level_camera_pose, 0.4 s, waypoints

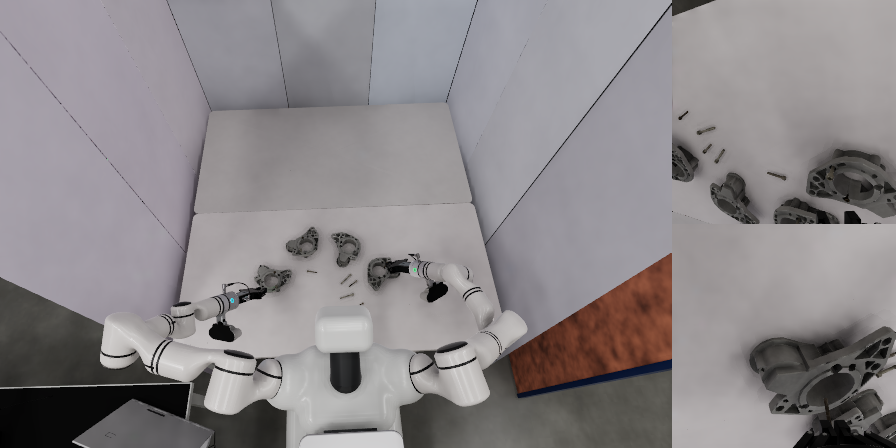R 183 1301 545, -53 74 41, -81 -29 -51, 6. L -267 1243 427, 46 74 49, -89 40 23, 19. Camera 1386, -1 88 48, 100 1 0
R546825386447574541419471449006 L433811357546574549411540523019

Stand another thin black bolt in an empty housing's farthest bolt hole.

R544826393449574544435501424000 L433811357546574549411540523020
